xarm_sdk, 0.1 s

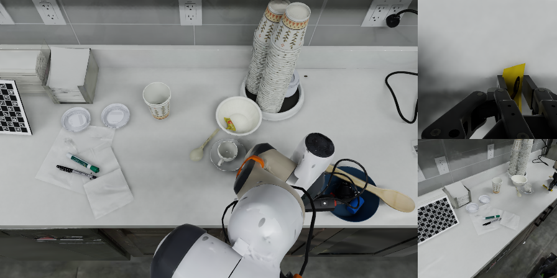R 471 -328 15, -2 0 -100, -6 100 0, 24. Camera 122 -73 1075, 46 -1 -89, 0 -100 1
arm.set_servo_cartesian([471.3, -328.0, 15.2, 179.9, -1.1, -176.8])
arm.set_gripper_position(235)

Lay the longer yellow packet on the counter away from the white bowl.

arm.set_servo_cartesian([469.6, -325.9, 16.0, 180.2, -0.4, -177.9])
arm.set_gripper_position(380)
